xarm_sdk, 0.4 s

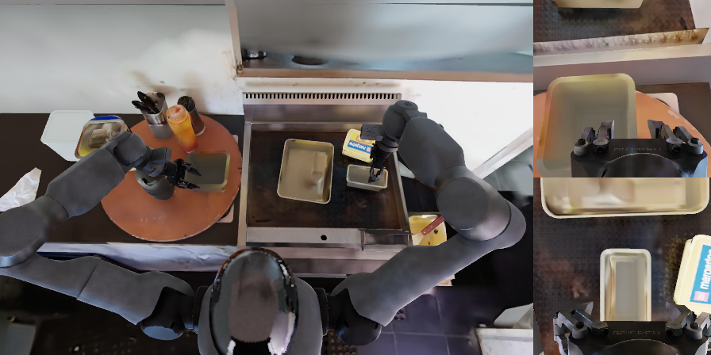R 470 -364 201, 0 1 -100, 98 -17 0, 94. L 428 243 181, 9 -50 -86, -100 -1 -10, 45. Camera -24 -28 1182, 43 3 -90, 2 -100 -2
right.set_servo_cartesian([470.4, -364.3, 200.6, -180.0, -0.4, 80.0])
right.set_gripper_position(783)
left.set_servo_cartesian([428.3, 242.9, 181.3, -173.6, -29.7, -92.7])
left.set_gripper_position(378)

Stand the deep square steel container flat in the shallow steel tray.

right.set_servo_cartesian([470.4, -364.2, 200.7, -180.0, -0.4, 80.0])
right.set_gripper_position(779)
left.set_servo_cartesian([428.0, 249.4, 175.0, -173.5, -29.9, -92.7])
left.set_gripper_position(384)
